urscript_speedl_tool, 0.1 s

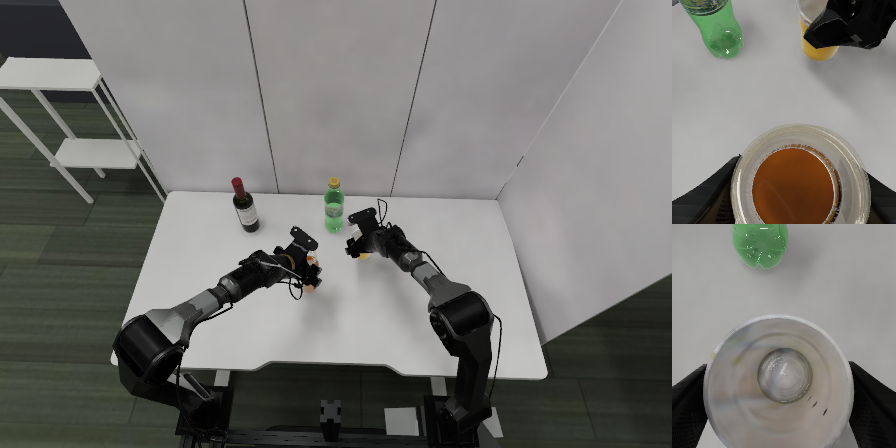R 87 933 549, -22 85 48, 90 0 43, 73. L -62 876 445, 38 80 45, 76 0 -65, 53. Camera 1055, 1 84 55, 100 -1 0

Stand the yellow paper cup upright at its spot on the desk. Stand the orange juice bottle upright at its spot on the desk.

speedl(in_tool([0.000, 0.000, 0.000, 0.00, 0.00, 0.00]), a=5) # right
rq_move(72) # right
speedl(in_tool([0.000, 0.000, 0.000, 0.00, 0.00, 0.00]), a=5) # left
rq_move(147) # left
